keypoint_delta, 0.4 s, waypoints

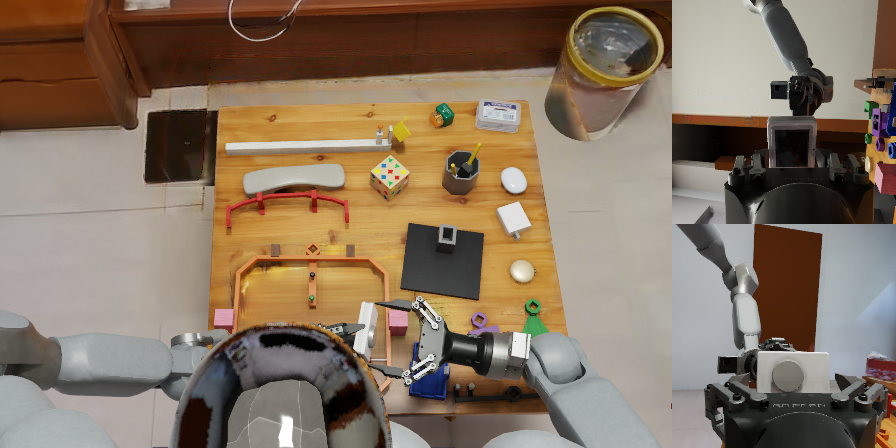R 56 1136 356, -98 -2 18, 18 -5 98, 99. L 42 1140 358, 97 -19 15, 19 98 0, 55. Camera 1318, 0 90 44, 100 0 0

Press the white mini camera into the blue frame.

R500499500507499539494504462 L500500501492460499508540499
